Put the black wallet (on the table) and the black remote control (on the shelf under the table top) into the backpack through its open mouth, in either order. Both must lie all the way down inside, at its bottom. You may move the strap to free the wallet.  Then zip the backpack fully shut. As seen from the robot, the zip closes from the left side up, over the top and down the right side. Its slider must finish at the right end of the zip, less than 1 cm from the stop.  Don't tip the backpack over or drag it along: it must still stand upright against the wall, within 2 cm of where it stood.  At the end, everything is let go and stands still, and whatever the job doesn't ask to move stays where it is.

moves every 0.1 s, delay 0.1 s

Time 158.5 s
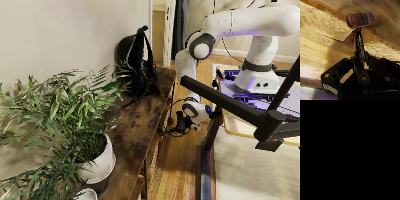C539 R550733447454585527497469595022e562564441

R507515506498503499490
R507513505
R507513505
R508513506
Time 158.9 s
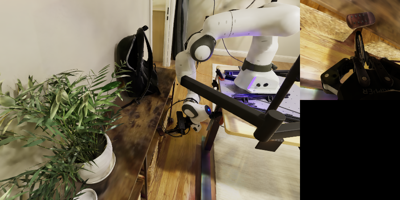C539 R550734447454585526498470595022e563565439

R506511505
R504508503
R501505501
hold
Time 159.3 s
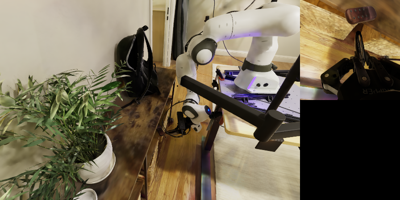C539 R552737448455586526499471596022e564567437

hold
R500498502
R500498502
R501498501
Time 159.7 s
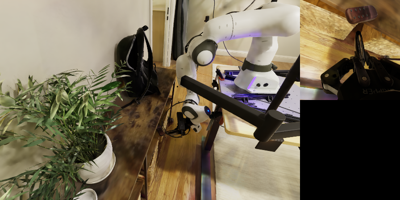C539 R552737448455586526499471596022e564568436

R501498501
R501498500
R501498500
R501498500
R501498500
R496498500
R492498499500499500490
R488498498
R484499498500498500490e499499486
R483499497e499500483
R483500497
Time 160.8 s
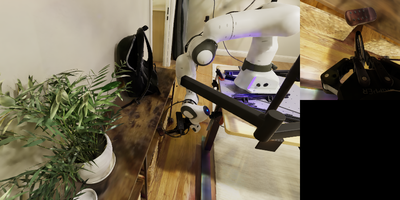C539 R549737448456586526499470595022e564567436

R485500495499498501490
R487500496
R489501498e501502486
R489501499e501502486
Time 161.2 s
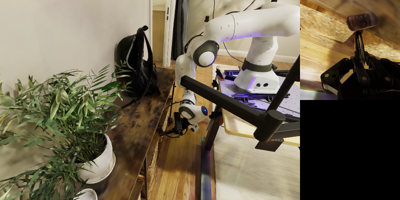C539 R546737447455586525497470595022e563567433

R488501498499499501490
R490501496
R493501497
R495502498
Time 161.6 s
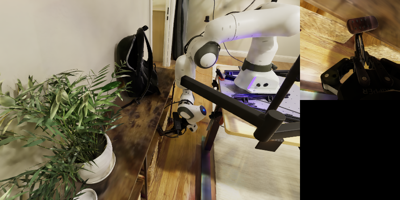C539 R544736447455586525496471596022e563567431

R497502500
R497502500
R497502500
R497502499
R498502499
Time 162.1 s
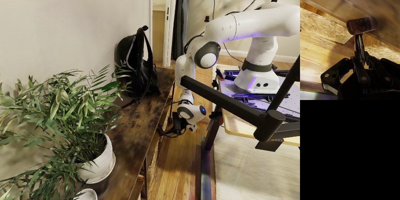C539 R543736447455586525497471596022e563567430

R499502498
R500502499
R500502500
hold
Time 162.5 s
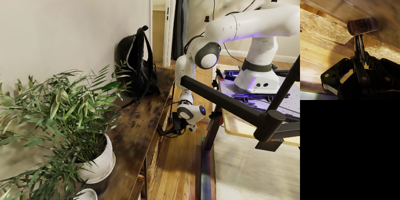C539 R543736447454586524497471596022e564567429

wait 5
R501499500
R501497500501500501490
R502497500501500502490
R502496500501500503490
R502495500502499504490e500498485
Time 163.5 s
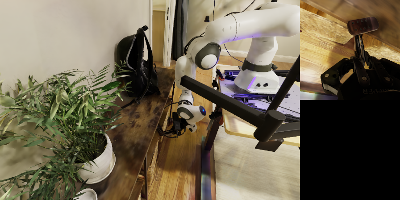C539 R543737447454585524497471596022e564568429

R503494500503499504490e500498482
R503493500505498504490
R502492500506498504490
R502491501505499503490
